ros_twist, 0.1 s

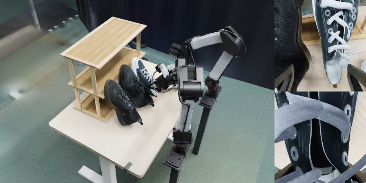R 209 -227 62, 7 4 -100, 69 -72 2, 63. L 284 -15 143, 86 8 -51, 1 -99 -14, 82. Camera -190 950 1048, 38 -63 -67, -85 -52 0

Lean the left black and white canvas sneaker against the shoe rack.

right_twist: {linear: {x: 0.035, y: 0.027, z: 0.035}, angular: {x: 0.13, y: -0.33, z: -0.17}}
right_gripper: {position: 0.023}
left_twist: {linear: {x: -0.061, y: 0.082, z: 0.066}, angular: {x: -0.03, y: 0.05, z: -0.02}}
left_gripper: {position: 0.089}
